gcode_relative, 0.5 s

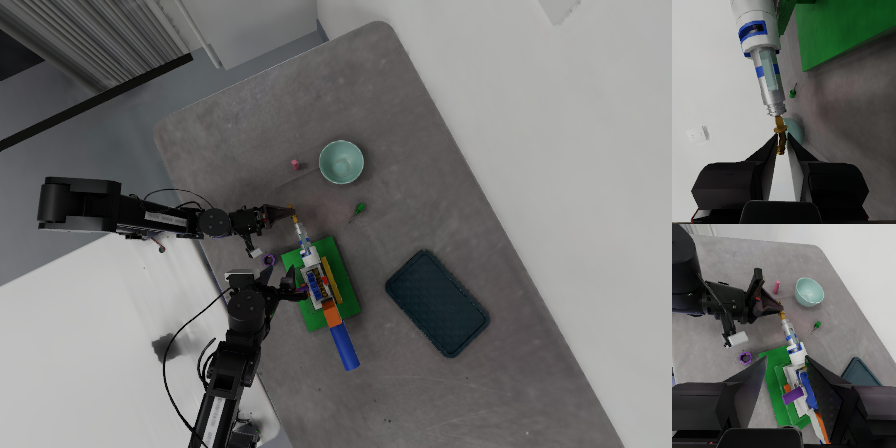R 295 21 186, 49 47 -73, 85 -44 29, 49. L 366 148 95, 94 -23 -26, -21 20 -96, 10. Camera 413 -17 936, 5 10 -99, 88 -47 0

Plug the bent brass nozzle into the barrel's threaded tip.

T1 G91 G1 X0.0 Y0.0 Z0.0 A0.0 B0.0 C0.0 S49.7
T2 G91 G1 X-0.8 Y-11.7 Z0.4 A0.1 B0.0 C0.2 S0.0
